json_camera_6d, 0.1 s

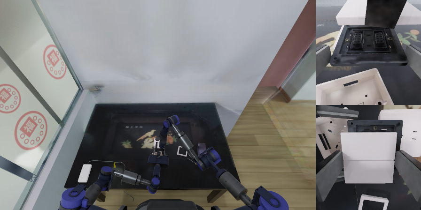R 26 337 1306, -12 66 74, 8 -74 67, 59. L 16 391 1322, 10 -43 90, 99 6 -8, 84. Camera 1316, -3 -67 -74
{"right": {"position": [0.026, 0.337, 1.306], "rotation": [-0.990, -0.140, -0.031, 0.084, -0.737, 0.670], "gripper": 0.059}, "left": {"position": [0.016, 0.391, 1.322], "rotation": [0.015, -0.900, -0.435, 0.995, 0.057, -0.085], "gripper": 0.084}}

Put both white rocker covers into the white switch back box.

{"right": {"position": [0.032, 0.332, 1.301], "rotation": [-0.989, -0.143, -0.025, 0.090, -0.740, 0.667], "gripper": 0.045}, "left": {"position": [0.014, 0.388, 1.325], "rotation": [0.016, -0.900, -0.435, 0.995, 0.057, -0.079], "gripper": 0.068}}
